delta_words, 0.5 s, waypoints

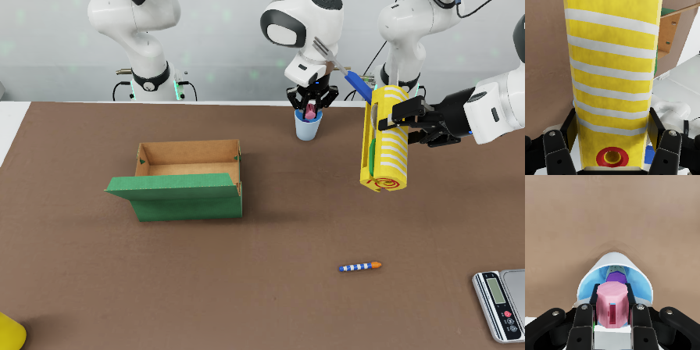R 131 809 806, 0 100 2, -100 0 -7, 28. L 249 580 528, -64 70 32, -75 -66 -5, 69. Camera 896, 0 81 59, 100 0 0

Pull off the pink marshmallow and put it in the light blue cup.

R left 4 down 2 tipnear 1 open 15 L left 2 up 10 away 6 tipaway 1 ccw 1 tipleft 3 close 40
